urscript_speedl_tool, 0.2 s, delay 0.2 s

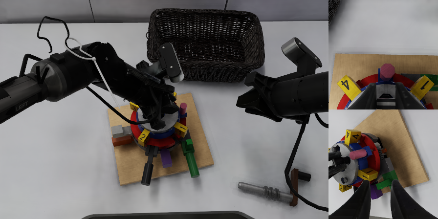R 156 490 293, -52 79 33, 78 59 -18, 19. L 20 551 327, 59 79 15, 24 0 -97, 15. Camera 698, 1 87 50, 100 -1 0

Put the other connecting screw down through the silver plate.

speedl(in_tool([0.000, 0.000, 0.000, 0.00, 0.00, 0.00]), a=5) # right
rq_move(203) # right
speedl(in_tool([-0.003, -0.003, 0.000, 0.00, 0.00, 0.00]), a=5) # left
rq_move(255) # left
